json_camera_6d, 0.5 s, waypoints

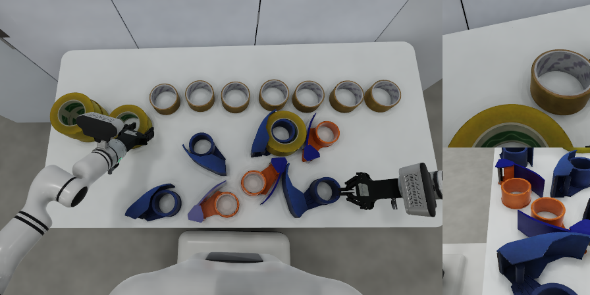R 313 115 727, -65 18 74, 0 -97 24, 0. L -239 -56 844, 21 -41 89, 96 25 -11, 46. Camera 849, -4 -24 -97
{"right": {"position": [0.313, 0.115, 0.727], "rotation": [-0.763, -0.155, -0.628, 0.001, -0.971, 0.238], "gripper": 0.000}, "left": {"position": [-0.239, -0.056, 0.844], "rotation": [0.181, -0.874, -0.451, 0.961, 0.255, -0.108], "gripper": 0.046}}

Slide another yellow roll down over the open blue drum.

{"right": {"position": [0.313, 0.114, 0.727], "rotation": [-0.763, -0.156, -0.627, 0.002, -0.971, 0.240], "gripper": 0.000}, "left": {"position": [-0.238, -0.056, 0.845], "rotation": [0.183, -0.872, -0.454, 0.961, 0.257, -0.107], "gripper": 0.000}}
